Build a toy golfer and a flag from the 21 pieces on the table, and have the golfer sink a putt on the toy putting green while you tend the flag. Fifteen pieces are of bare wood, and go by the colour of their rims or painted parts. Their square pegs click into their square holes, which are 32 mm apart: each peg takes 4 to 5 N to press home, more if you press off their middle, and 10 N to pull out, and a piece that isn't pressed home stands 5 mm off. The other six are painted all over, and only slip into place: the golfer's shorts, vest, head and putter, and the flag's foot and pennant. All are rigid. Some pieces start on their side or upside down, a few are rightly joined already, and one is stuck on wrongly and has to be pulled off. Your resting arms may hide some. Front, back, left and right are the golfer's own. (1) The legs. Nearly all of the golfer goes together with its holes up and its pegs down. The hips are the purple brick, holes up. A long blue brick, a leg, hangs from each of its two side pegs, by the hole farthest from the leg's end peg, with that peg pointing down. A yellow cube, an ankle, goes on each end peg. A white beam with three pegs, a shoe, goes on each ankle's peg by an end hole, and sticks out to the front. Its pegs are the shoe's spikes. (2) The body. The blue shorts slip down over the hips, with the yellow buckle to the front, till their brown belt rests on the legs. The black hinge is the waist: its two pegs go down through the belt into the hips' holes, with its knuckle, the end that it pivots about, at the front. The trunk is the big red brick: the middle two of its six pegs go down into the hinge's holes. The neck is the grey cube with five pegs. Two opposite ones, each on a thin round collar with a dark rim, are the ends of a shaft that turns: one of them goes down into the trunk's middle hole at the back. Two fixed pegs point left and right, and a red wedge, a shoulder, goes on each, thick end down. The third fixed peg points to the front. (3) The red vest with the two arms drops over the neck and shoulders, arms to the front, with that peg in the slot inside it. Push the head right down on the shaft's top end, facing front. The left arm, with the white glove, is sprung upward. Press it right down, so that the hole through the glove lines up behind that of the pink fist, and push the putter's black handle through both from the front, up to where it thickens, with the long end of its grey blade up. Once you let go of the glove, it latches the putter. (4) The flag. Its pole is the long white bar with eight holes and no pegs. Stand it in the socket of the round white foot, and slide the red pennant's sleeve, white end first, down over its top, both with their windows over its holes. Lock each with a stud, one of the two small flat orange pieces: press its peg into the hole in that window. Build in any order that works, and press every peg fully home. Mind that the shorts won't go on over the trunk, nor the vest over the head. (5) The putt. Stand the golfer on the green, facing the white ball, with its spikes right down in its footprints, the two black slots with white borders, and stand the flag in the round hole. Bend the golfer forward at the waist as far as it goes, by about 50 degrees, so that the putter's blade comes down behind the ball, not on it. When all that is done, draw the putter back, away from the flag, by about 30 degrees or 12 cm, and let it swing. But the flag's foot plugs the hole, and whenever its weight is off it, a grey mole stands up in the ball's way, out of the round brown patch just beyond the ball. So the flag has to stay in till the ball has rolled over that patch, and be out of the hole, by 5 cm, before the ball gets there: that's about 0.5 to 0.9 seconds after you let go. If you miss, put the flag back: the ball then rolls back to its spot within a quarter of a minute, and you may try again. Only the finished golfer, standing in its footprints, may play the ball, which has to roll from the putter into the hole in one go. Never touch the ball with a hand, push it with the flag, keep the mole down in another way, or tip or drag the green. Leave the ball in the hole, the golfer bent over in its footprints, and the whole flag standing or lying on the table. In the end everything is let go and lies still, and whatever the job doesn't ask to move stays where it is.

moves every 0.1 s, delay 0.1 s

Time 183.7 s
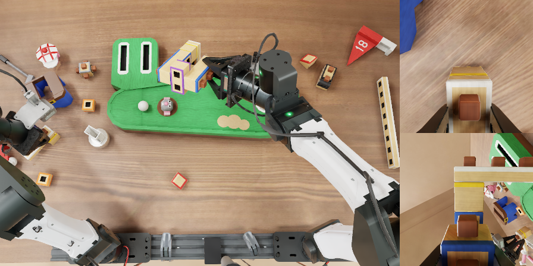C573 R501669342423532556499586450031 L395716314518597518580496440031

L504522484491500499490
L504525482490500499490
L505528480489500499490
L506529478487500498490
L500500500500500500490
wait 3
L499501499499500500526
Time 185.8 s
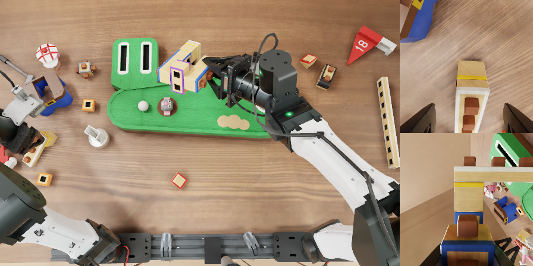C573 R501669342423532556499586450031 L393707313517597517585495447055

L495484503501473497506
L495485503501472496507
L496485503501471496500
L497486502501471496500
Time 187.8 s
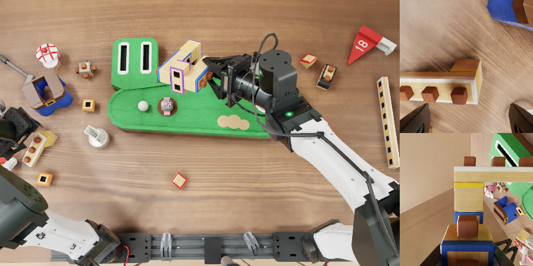C573 R501669342423532556499586450031 L393706312515597518563476574065

L496488498499470498500
L496488498499470498500
L495488498499470498500
L496489498499470498500
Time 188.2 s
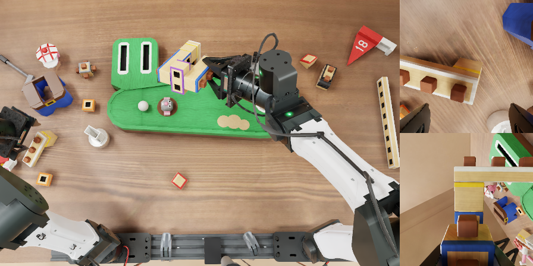C573 R501669342423532556499586450031 L393706312515597519542477588065

L496489498498470498500
L496488498499470498500
L496488498499471498500
L496487498499471499500
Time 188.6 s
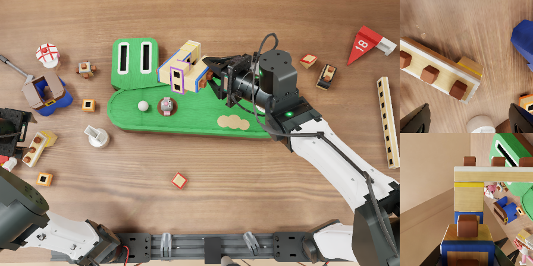C573 R501669342423532556499586450031 L393705312514597519512479597065

L496487499499471499500
L496486499498471499500
L496486499498471498500
L495485500499471499500
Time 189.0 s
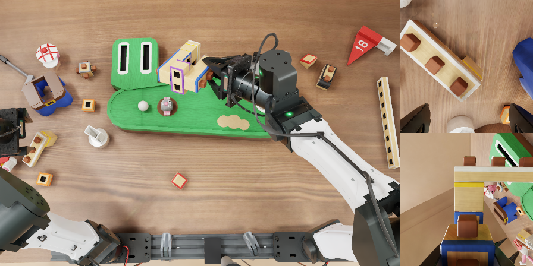C573 R501669342423532556499586450031 L393705312513597519484484597065

L493484501499471499500
L493483502499470499500
L492481503500470500500
L492482503500471500500
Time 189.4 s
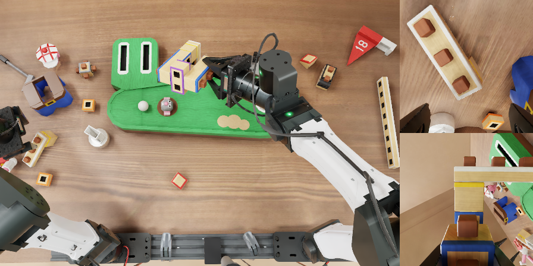C573 R501669342423532556499586450031 L393704311513597518457489589065

L493483502499471500500
L494485501499471499500
L495488501498472499500
L497495501498476499500
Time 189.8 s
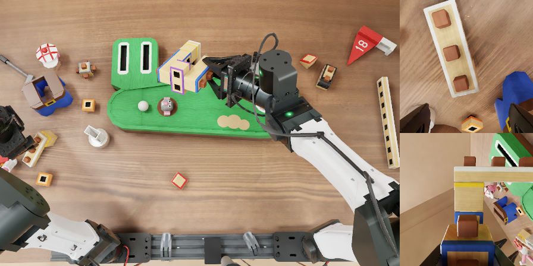C573 R501669342423532556499586450031 L392704311513598518434495575065

L498500501497481499500
L499503500497486499500
L500506499498490499500
L500509500498494500500
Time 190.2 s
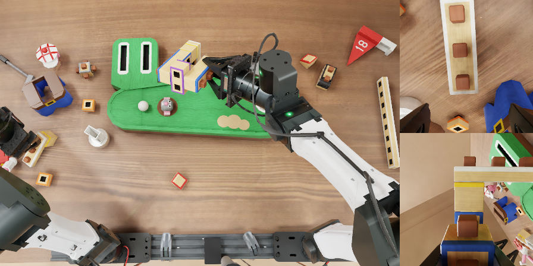C573 R501669342423532556499586450031 L392704312512598518423498563065

L502511499498496500500
L503512498497497499500
L503512498497498499500
L502511499497498500500
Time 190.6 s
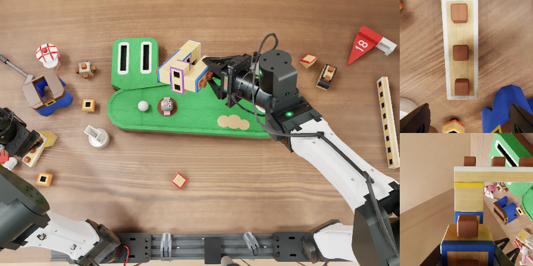C573 R501669342423532556499586450031 L393707312513598517421500561065

L501508498
L501505497
L500504497
L500503497
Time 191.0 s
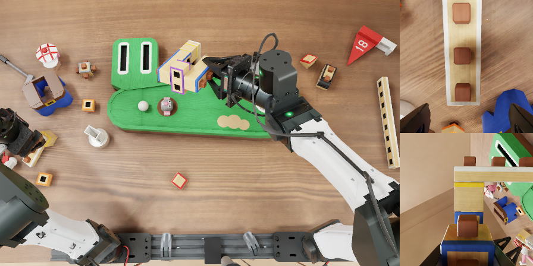C573 R501669342423532556499586450031 L393708312513598516420501560065

L500503498
L500503498
L500503498
L500503498
L500503498
L500502497
L500501498
hold
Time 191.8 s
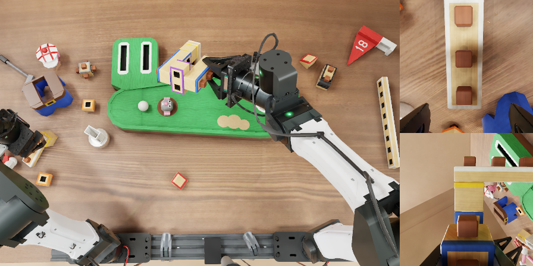C573 R501669342423532556499586450031 L393709312512598515420501560065

hold
hold
L500506498
L500512497
L500516495
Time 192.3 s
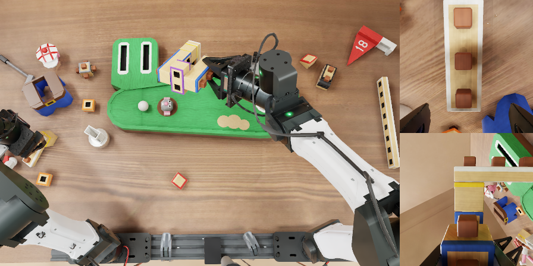C573 R501669342423532556499586450031 L393710312512598515420500560065

L500516495
L500511495
L500509497
L500508499
